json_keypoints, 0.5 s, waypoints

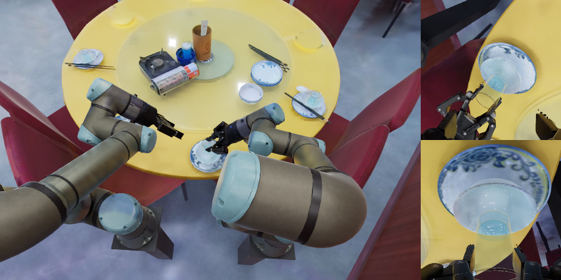R 317 -2 115, -2 71 -70, -100 -3 1, 45. L 314 116 209, 2 -71 -70, 75 48 -46, 87. Camera -181 -21 979, 52 2 -86, 5 -100 1
{"right": {"points": [320.1, -86.7, 199.7, 350.0, -0.7, 115.0, 284.6, -2.4, 115.4]}, "left": {"points": [311.0, 201.3, 292.9, 353.4, 141.4, 183.9, 273.7, 90.2, 233.5]}}

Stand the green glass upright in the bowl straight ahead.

{"right": {"points": [319.5, -87.0, 166.7, 329.4, -1.6, 82.0, 303.9, -2.3, 82.1]}, "left": {"points": [310.9, 201.2, 292.9, 353.7, 141.6, 183.8, 273.6, 89.9, 233.7]}}
